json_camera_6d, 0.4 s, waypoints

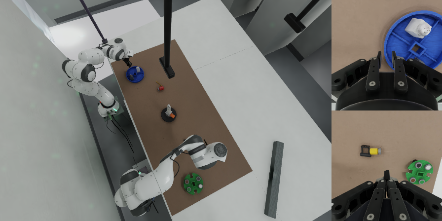R 270 298 1077, 0 30 95, 43 86 -27, 1. L -385 -467 1592, 1 33 94, 70 67 -25, 26. Camera 1453, 0 -31 -95
{"right": {"position": [0.270, 0.298, 1.077], "rotation": [0.904, -0.408, 0.125, 0.427, 0.863, -0.271], "gripper": 0.001}, "left": {"position": [-0.385, -0.467, 1.592], "rotation": [0.717, -0.661, 0.221, 0.697, 0.674, -0.246], "gripper": 0.026}}

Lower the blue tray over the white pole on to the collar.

{"right": {"position": [0.270, 0.296, 1.077], "rotation": [0.905, -0.406, 0.126, 0.425, 0.864, -0.270], "gripper": 0.000}, "left": {"position": [-0.389, -0.469, 1.597], "rotation": [0.730, -0.648, 0.217, 0.684, 0.694, -0.226], "gripper": 0.026}}
